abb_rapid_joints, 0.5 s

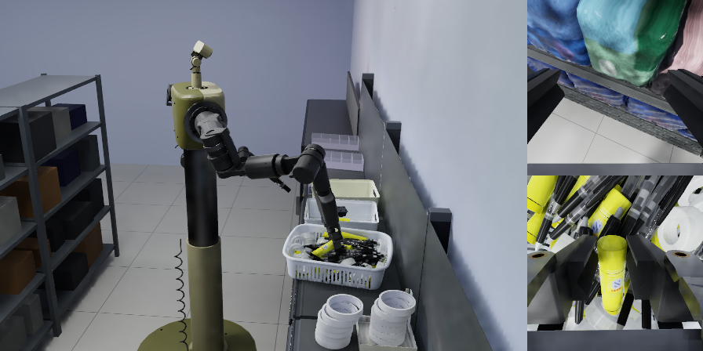R joints 25 -6 -3 -50 97 101 -38, 335 -806 109, 32 23 -92, -3 -97 -25, 23. L joints -81 -90 104 -99 18 45 -21, 596 413 -206, 73 1 -69, 1 -100 0, 78. Torso joints 433. Base. Camera -280 -2134 849, 26 90 -34, 96 -28 0
T_ROB_R: MoveAbsJ [25.1,-5.7,-3.4,-50.2,97.3,100.9,-38.3], vmax, fine, tool0;
T_ROB_R: g_MoveTo 23.5;
T_ROB_L: MoveAbsJ [-80.5,-90.3,104.2,-98.7,17.9,45.1,-21.1], vmax, fine, tool0;
T_ROB_L: g_MoveTo 77.6;
Set_torso [433.2];
Set_base [0.0,0.0,0.0];

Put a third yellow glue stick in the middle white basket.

T_ROB_R: MoveAbsJ [29.4,-0.6,5.2,-44.8,88.2,110.3,-38.3], vmax, fine, tool0;
T_ROB_R: g_MoveTo 17.2;
